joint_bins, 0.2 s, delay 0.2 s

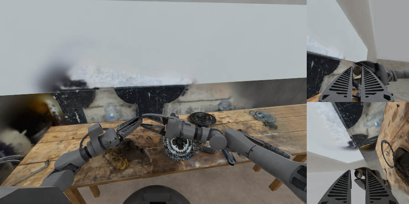R joints -62 -40 -40 -77 144 -58 8, 247 69 186, 25 96 10, -25 16 -95, 41. L joints 93 35 11 -84 -54 -21 -63, 240 99 188, 48 -83 29, -88 -46 14, 24. Base. Camera -233 22 570, 86 0 -50, 0 -100 0

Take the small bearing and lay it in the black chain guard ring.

125 120 134 130 118 120 139 91 131 129 126 130 126 127 124 39 128 128 128
